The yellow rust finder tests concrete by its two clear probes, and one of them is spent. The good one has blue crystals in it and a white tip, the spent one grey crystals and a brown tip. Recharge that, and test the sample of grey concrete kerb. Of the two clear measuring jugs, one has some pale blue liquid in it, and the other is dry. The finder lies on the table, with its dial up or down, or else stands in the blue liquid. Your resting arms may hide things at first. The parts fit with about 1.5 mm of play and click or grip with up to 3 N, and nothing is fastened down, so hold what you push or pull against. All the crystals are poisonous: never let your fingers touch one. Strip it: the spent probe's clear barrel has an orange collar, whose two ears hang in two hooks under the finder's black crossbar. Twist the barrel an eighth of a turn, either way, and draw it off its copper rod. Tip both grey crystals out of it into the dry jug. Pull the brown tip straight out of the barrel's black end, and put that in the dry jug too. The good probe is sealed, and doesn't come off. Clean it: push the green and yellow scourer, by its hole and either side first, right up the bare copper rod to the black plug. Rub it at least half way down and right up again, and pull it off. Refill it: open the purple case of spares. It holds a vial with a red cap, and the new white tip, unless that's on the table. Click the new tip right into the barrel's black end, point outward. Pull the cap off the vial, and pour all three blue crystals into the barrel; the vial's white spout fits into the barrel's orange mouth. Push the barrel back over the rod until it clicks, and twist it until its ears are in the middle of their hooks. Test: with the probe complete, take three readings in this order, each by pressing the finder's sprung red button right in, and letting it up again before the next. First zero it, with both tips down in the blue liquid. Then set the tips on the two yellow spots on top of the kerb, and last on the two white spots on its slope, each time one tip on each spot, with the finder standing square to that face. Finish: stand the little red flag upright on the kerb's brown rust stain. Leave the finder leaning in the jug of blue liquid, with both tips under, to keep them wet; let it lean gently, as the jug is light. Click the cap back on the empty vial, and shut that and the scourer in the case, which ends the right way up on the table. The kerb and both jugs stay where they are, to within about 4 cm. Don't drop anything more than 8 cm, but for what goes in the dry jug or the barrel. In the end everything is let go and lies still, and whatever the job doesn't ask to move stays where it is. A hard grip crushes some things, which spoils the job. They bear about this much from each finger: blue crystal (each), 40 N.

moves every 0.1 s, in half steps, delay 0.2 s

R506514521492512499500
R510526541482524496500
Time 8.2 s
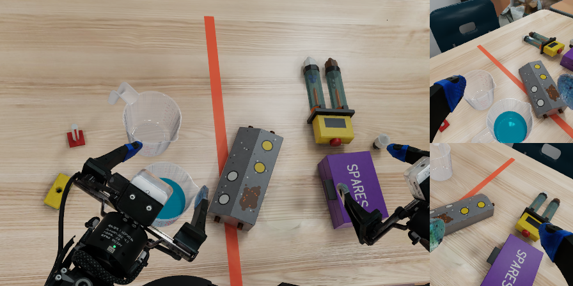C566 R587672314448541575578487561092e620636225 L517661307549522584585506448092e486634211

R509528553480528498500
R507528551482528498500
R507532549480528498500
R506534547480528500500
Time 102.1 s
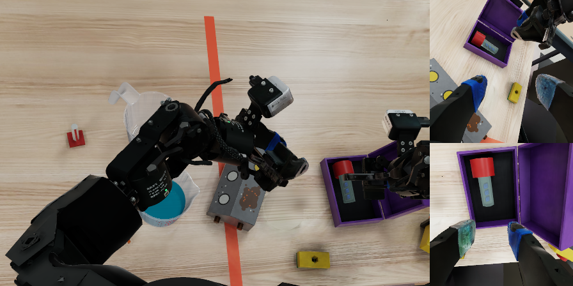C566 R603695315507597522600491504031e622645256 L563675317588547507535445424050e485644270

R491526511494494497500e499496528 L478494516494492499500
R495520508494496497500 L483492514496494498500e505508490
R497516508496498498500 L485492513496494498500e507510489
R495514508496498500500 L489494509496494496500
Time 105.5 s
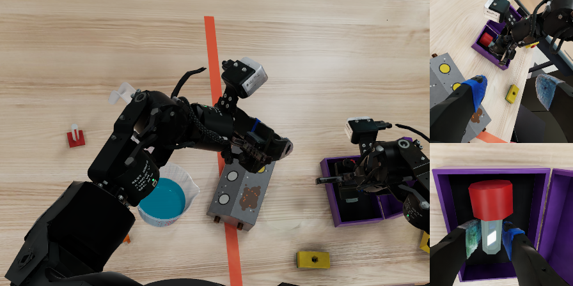C566 R601717321508599514599490513019e616647267 L557672322589545511540438432050e486646267

R498500498500500500481
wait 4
R500474498 L513504487488504497500
R500448498 L528508477478506494500
R494436501513488507490 L527524466475506492500
R488438499525480512490 L518540457472504493500e532526479
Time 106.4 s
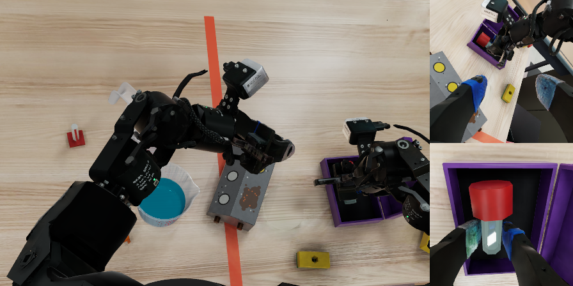C566 R600712320508599513599490513019e618646264 L559673319590543506537432436050e488647267

R473454485527476513490 L522552460470500495500e544530476
R461460484527476513490 L535548469469496491500
R450470477527476513490 L524528484482498496500
R446476475529476513490 L507512493
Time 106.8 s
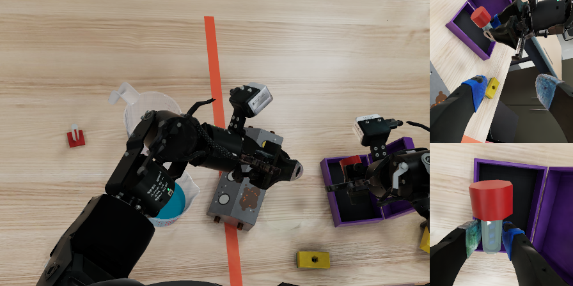C566 R596703318497595530596495526019e624643257 L564681313592539498533419451050e494650265

R443480469527478513490 Le523512490
R449480469523482508490 Le529514489
R458484474515486507490 L504496502
R468480481512490505490
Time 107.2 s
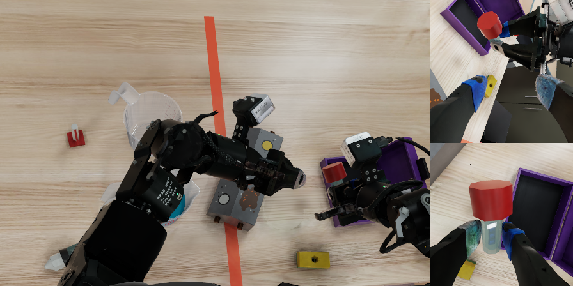C566 R586699312485588546592496539019e627641248 L565683312592539496533418453050e497652264

R477476486512492503490
R479478486510492505490
R485484489508494503490 Le517506494
R489486493508496503490 Le517506494
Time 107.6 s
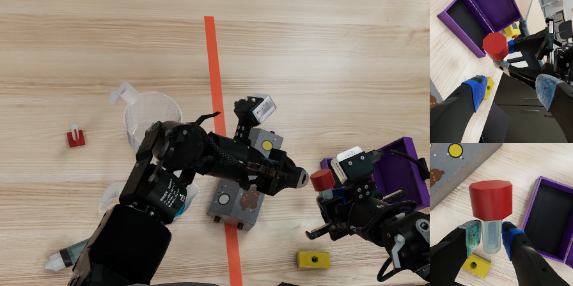C566 R580695308479583551590496544019e628639244 L565683312592539497533418453050e499653263

R489488493506496503490
R491488493506496501490
R490488495506496503490
R491488493504496502490
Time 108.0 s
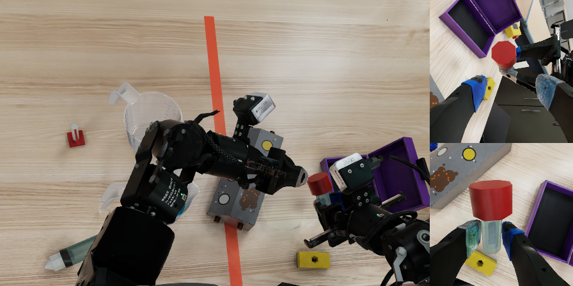C566 R578693307477581554589495546019e628638243 L565682312592539497533418453050e500653263

R494492495
R496494500
hold
hold
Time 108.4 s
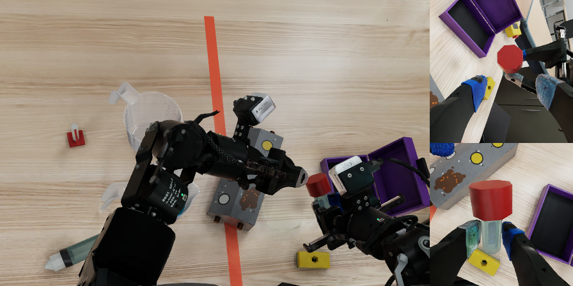C566 R577692306475580555588495547019e629637242 L565682312592539497533418453050e501654263

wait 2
L518506498498500498500
L532512497
L537514495496500498500
L529512495
L518508498
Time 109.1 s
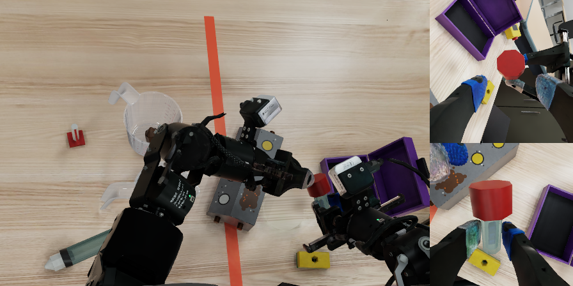C566 R577691306475580555588495547019e629637242 L570685311593538496532417454050e504654263

L516506500
L516506500
L516504500
L514504499
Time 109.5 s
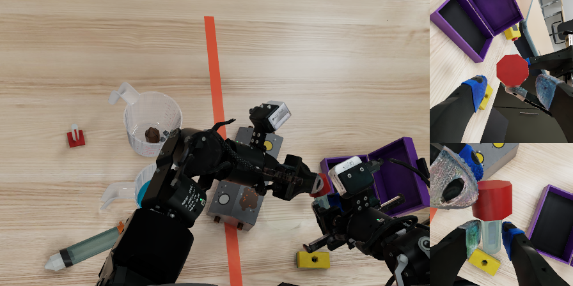C566 R577691306475580555588495547019e629637242 L573686311593538496532417455050e506654263

L514506499
L516506500
L510502501
L504500500
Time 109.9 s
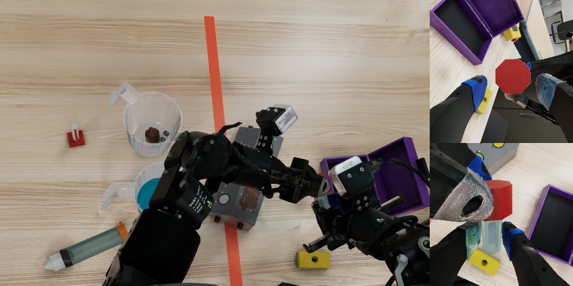C566 R577691306475580555588495547019e629637242 L576687310593538496532417455050e507654264

L502498502500500500460
L502498502500500500460
L500498502500500500465
L500500504500500500469
